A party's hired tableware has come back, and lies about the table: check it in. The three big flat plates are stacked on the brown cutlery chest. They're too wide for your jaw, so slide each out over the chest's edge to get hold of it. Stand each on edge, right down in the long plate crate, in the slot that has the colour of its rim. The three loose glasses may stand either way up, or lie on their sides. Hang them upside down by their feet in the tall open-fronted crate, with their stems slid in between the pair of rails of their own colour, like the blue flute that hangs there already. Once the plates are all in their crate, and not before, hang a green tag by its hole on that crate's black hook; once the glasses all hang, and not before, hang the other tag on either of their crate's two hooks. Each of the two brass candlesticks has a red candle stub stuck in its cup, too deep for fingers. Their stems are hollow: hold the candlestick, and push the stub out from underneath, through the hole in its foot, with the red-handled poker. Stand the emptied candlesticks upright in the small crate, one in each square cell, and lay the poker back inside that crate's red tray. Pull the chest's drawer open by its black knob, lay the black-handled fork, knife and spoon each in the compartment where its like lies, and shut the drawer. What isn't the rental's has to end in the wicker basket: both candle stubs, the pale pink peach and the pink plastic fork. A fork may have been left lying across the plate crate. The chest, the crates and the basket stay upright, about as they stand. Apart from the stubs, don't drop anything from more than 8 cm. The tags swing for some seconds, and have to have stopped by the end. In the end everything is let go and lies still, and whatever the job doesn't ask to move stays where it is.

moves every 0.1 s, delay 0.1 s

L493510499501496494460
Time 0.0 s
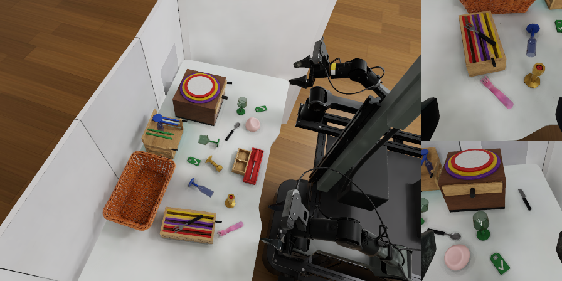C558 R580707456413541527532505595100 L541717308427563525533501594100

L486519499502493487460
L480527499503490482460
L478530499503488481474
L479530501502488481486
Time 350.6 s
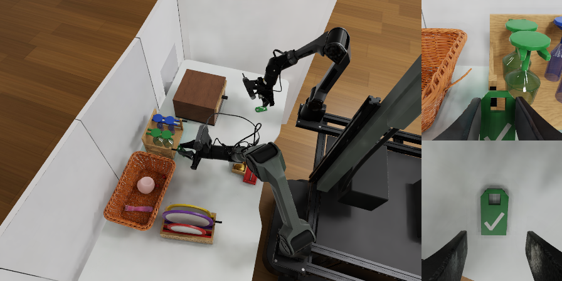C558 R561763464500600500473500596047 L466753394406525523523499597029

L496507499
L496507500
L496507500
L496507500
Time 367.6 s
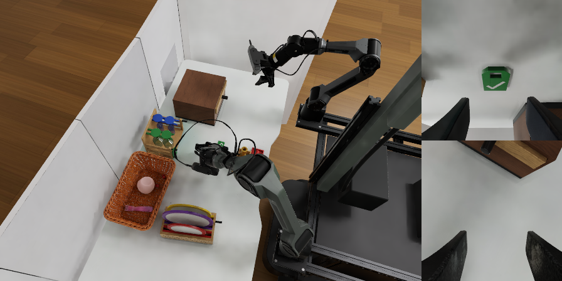C558 R547723464456589511483479596048 L506766402518577561404500529048

R515493511499509503500 L502499502
R514494510499508502500 L503499502
R514495509499508502500 L503500502
R512495508499507502500 L502500501
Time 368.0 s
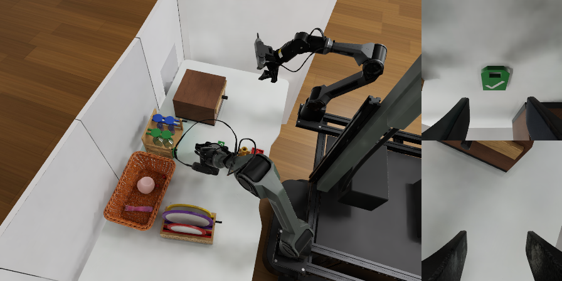C558 R551720469453587515494479598048 L506766402518577561404500528048

R510496507499506502500
R510497506499506502500
R510497505499505502500
R510497505499505502500
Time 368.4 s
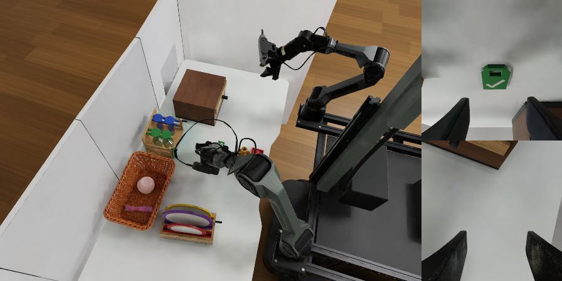C558 R553719471452586518500480598048 L507766403518577562404500528048

R509497504500504501500
R507499502
R505500501
R504501501
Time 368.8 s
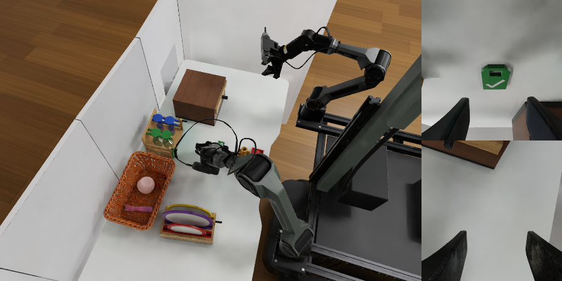C558 R554718472451585519504480598048 L507766403517577562404500528048

R504501501
R504501501
R504501501
R504501501
R503501500
hold
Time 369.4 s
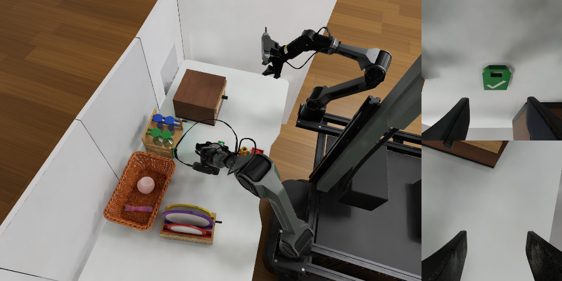C558 R555718472451585519504480598048 L507766402518577562404500528048

hold
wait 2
L501505506
L502512511
L502511510
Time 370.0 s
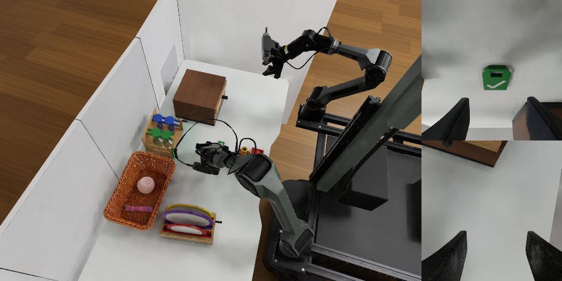C558 R555718472451585519505480598048 L507766403517577562404500527048

L501513512501501500500
L500512512
L499511513
L499508510
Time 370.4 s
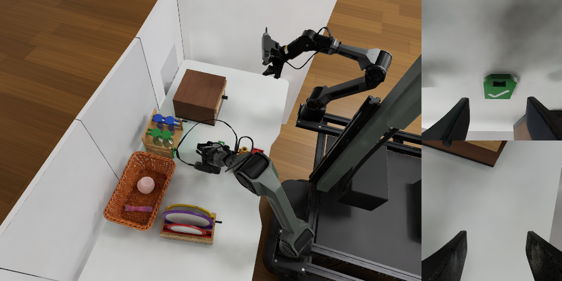C558 R555718472452585520505480598048 L508770406518577562404501527048

L499507509
L499507509
L500508509
L500508509
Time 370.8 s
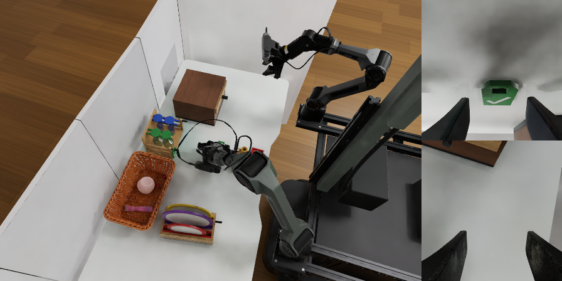C558 R555718472452585520505480598048 L509773408518577562404501527048

L500508509
L499506508
L499504506
L499503504
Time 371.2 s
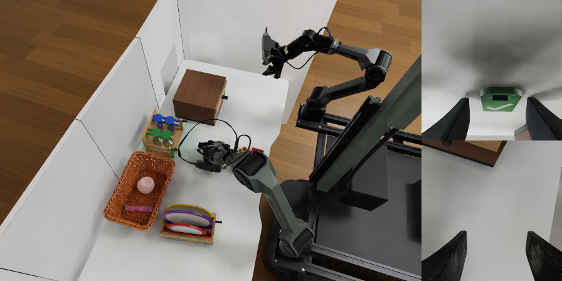C558 R555718472452585520505480598048 L509774409518577562404501527048

L498503503
L499503503
L499503503
L499503502
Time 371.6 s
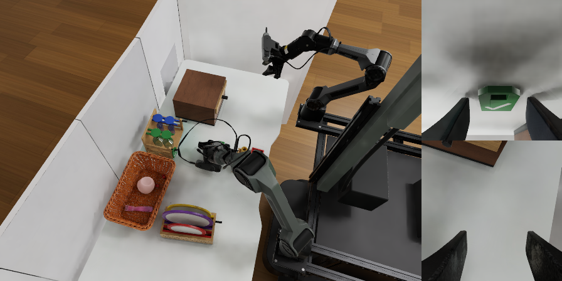C558 R555718472452585520505480598048 L509774410518576562404500527048

L500503501
L500503500
L501503499
L501502499
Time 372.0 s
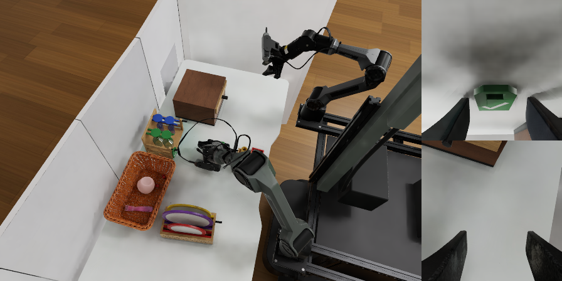C558 R555718472452585520505480598048 L509774411518576562404499528048

L501502499
L501502499
L501502499
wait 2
L501502499
hold
L501502499499500499460
L500501499499500499460
L502501499499501499466
L502501499499501499472
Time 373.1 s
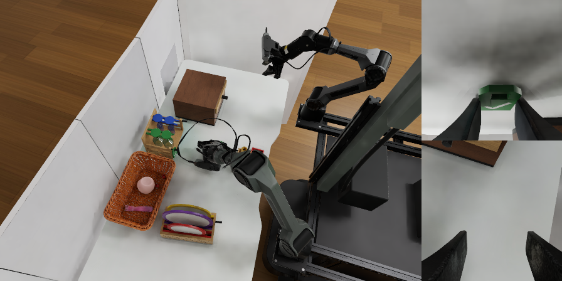C558 R555718472452585520505480598048 L508774411517576563404499527029

L502501499500501500472
L502501499500501500472
L502501499
L502501498
L502501499
L502501499
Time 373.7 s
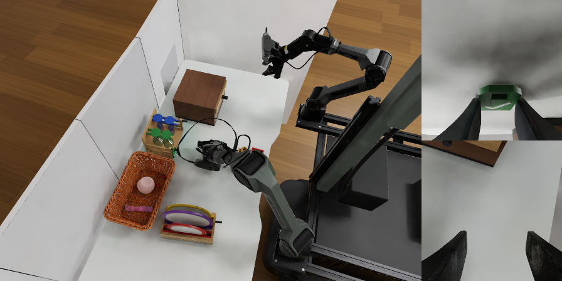C558 R555718472452585520505480598048 L508774411517576562404499527029

L501484497499502500490
L500468495498503501490
L498458486496507505490
L492449480496509510490
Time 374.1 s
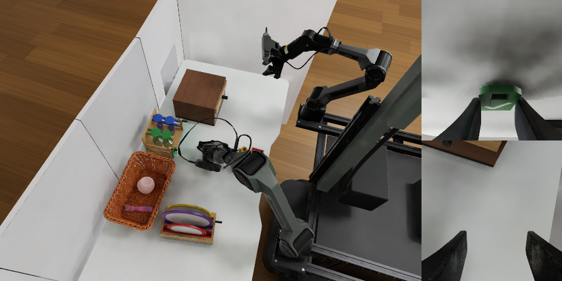C558 R555718472452585520505480598048 L510773408521578558405502531029

L491452472495511515490
L492461465494512516490
L493473472496508512490
L495478470496509512490
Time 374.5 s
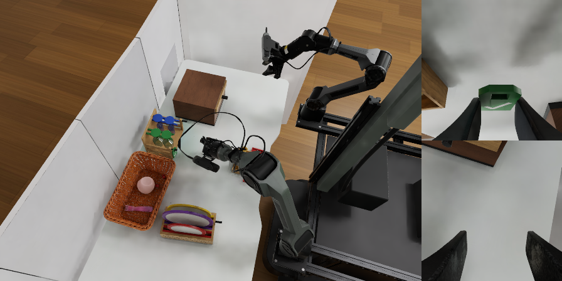C558 R555718472452585520505480598048 L511763399519585548411494546029

L496479467495510514490
L496479473497509513490
L495480471497510514490
L496480468497511515490
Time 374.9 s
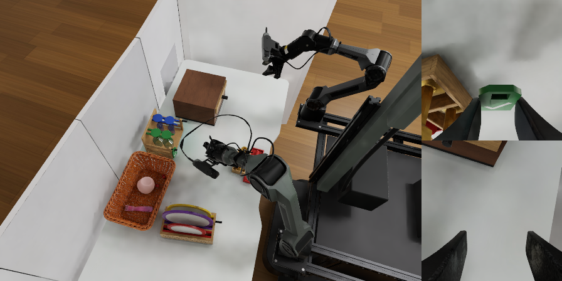C558 R555718472452585520505480598048 L512762388516591539418490557029

L495481473498509514490
L495482472497510515490
L495483469497511516490
L495483477499509514490
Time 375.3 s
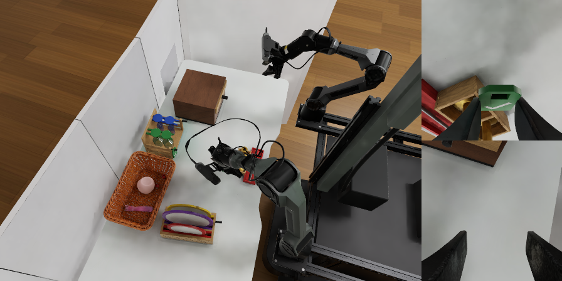C558 R555718472452585520505480598048 L515760376512595529428488568029

L496485475498511515490
L497487472497513516490
L497487479499510514490
L497488476498511515490
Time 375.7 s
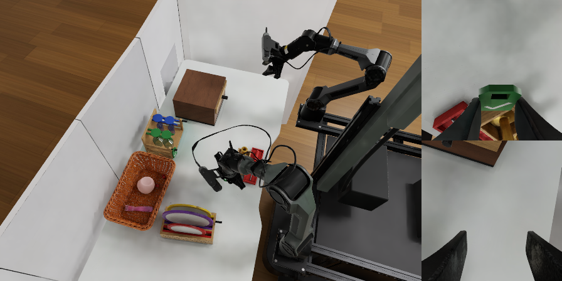C558 R555718472452585520505480598048 L517759365505598521440486579029

L498489473498513516490
L497489480499511514490
L497490478499512514490
L497490475498513515490
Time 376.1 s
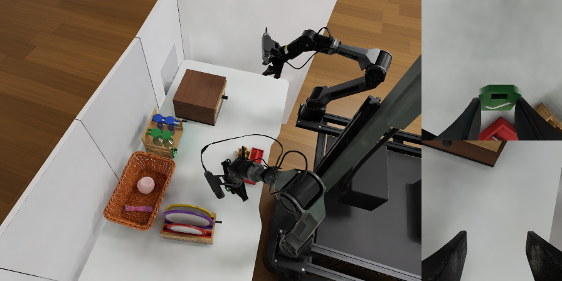C558 R555718472452585520505480598048 L519760354497599513453487587029

L496489480500511513490
L497490477499512514490
L497490474499514515490
L496491480500511513490
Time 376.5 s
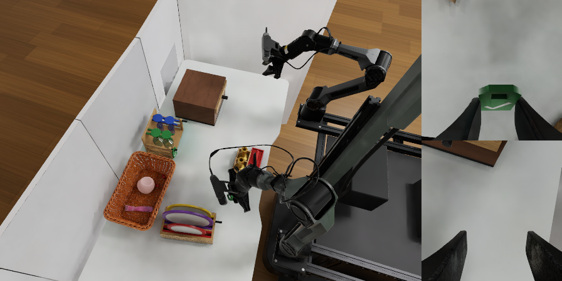C558 R555718472452585520505480598048 L521760344488599508468489594029

L496492478499512513490
L496492474499513514490
L495492479500510513490
L495493478499511513490
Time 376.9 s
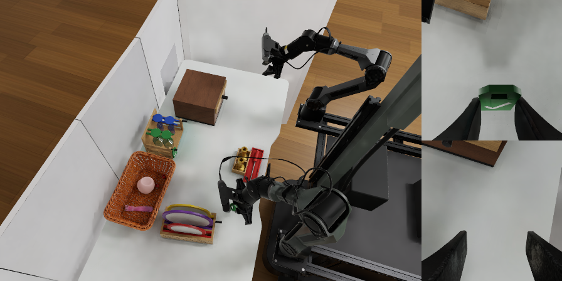C558 R555718472452585520505480598048 L523760333479598504485493599029

L494493479499511513490
L494493481500510512490
L491493484500510511490
L489493488501509511490
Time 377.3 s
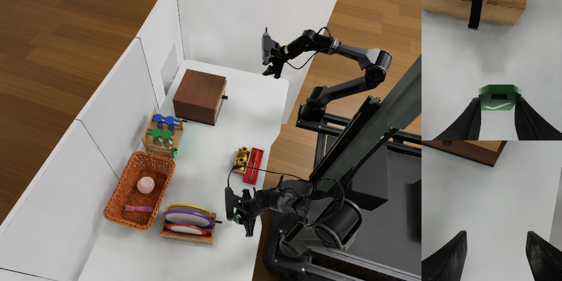C558 R555718472452585520505480598048 L524761323470595501499499600029

L488493492501508510490
L489493495502507509490
L487493499503504507490
L486494503504502506490
